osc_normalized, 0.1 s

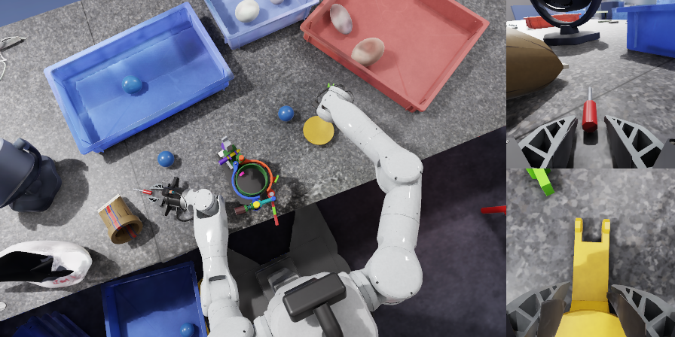R 544 -414 23, 15 -25 -96, -86 -52 0, 42. L 547 340 11, 57 75 -35, 78 -62 -7, 27. Camera 191 77 1257, 22 -10 -97, -41 -91 0

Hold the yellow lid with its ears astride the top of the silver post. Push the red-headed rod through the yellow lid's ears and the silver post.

[0.000, -0.004, -0.010, 0.000, 0.000, 0.000, -0.06, 0.004, 0.004, 0.000, 0.000, 0.000, 0.000, 0.34]
